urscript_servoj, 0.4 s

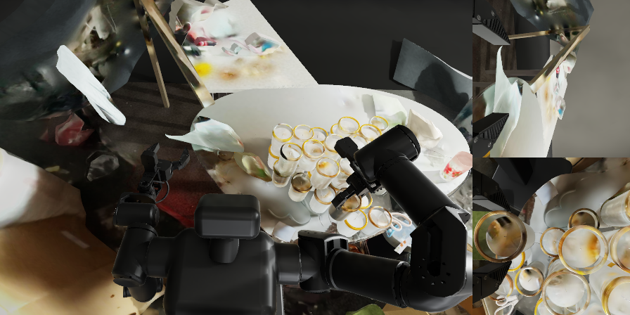R joints -28 -148 9 -131 -114 70 33, 225 -390 235, 0 0 -100, 47 -88 0, 83. L joints 6 7 14 -157 13 71 -10, 479 235 159, 96 -14 -26, -14 -99 1, 108. Camera -168 -27 1103, 53 1 -85, 3 -100 1
servoj([-0.4833, -2.5813, 0.1490, -2.2808, -1.9901, 1.2279, 0.5778]) # right
rq_move(58) # right
servoj([0.1088, 0.1303, 0.2422, -2.7424, 0.2293, 1.2319, -0.1676]) # left
rq_move(0) # left

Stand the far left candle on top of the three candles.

servoj([-0.4305, -2.6113, 0.3180, -2.1309, -1.9363, 1.2055, 0.5958]) # right
rq_move(93) # right
